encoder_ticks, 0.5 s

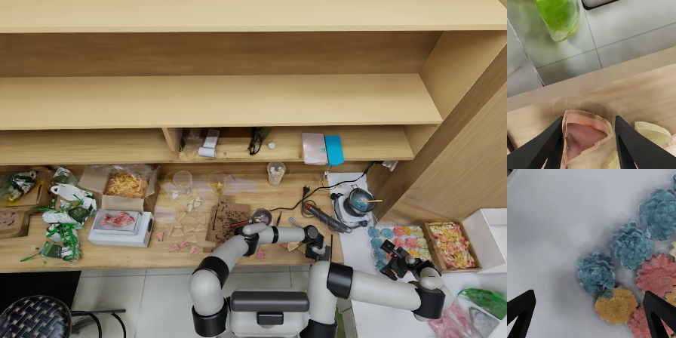R joints -28 100 -64 -82 40 -13 -43, 237 -549 83, 23 24 -94, 71 -71 -1, 89. L joints -48 -25 -92 -54 -44 -23 -67, 286 -246 22, 1 1 -100, 28 96 2, 41. Camera -114 45 1346, 55 -1 -83, 0 -100 1
1732,3189,1321,1112,2503,1902,1560,89,1501,1766,1007,1430,1548,1781,1291,41

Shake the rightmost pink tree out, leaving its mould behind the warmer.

1732,3189,1321,1112,2503,1902,1560,89,1521,1756,1003,1454,1535,1774,1305,56
